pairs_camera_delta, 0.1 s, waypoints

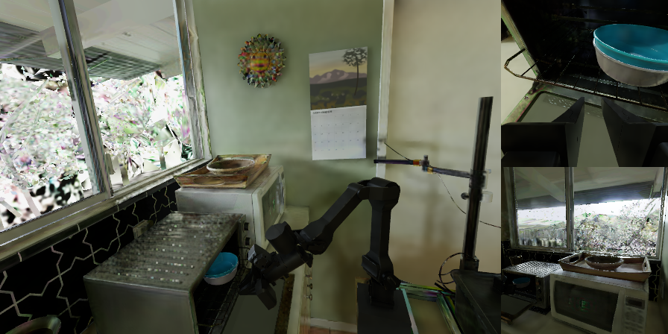R -22 341 678, -82 56 11, -2 -22 98, 20. Camera 624, -7 -97 -22

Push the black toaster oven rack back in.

position x=-20 y=+0 z=+5 rotation rx=+0.0 ry=-0.1 rz=+0.2 grip=-1
